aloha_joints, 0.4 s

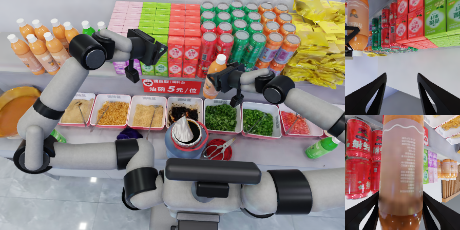R joints -94 79 -77 -133 -81 -22 -8, 404 -69 463, 69 52 -51, -60 80 1, 61. L joints 8 105 80 -126 -38 -58 -5, 402 135 588, 68 -56 -48, 63 77 0, 53. Camera -102 73 1042, 49 2 -87, 4 -100 0
[0.148, 1.830, 1.391, -2.201, -0.656, -1.006, -0.084, 0.59, -1.635, 1.372, -1.351, -2.325, -1.420, -0.377, -0.142, 0.68]

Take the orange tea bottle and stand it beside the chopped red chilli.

[0.193, 1.631, 1.392, -2.127, -0.729, -1.198, -0.279, 0.60, -1.677, 1.739, -1.500, -2.404, -1.492, -0.345, -0.141, 0.24]
